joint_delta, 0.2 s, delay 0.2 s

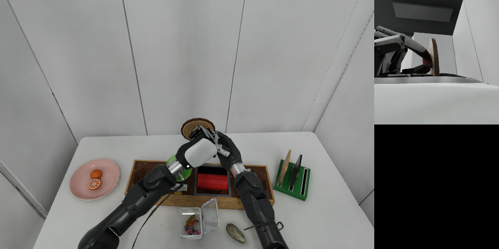R joints -33 -6 8 19 36 12 2, 592 -44 244, 12 67 73, 99 -14 -3, 5, tips -56 139 170, -51 167 164, -41 122 106, -58 127 97, -85 124 93. L joints -45 17 -41 11 121 7 15, 578 -30 282, 100 -8 -5, -5 -91 42, 13, tips -6 136 183, -6 169 178, 5 124 115, 24 129 113, 45 130 116. Camera 13 36 834, 74 -1 -68, -2 -100 -1

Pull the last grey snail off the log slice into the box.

R498499499496499505498495t500500500i500500500 L515505498463505495479490t500499500i500500500
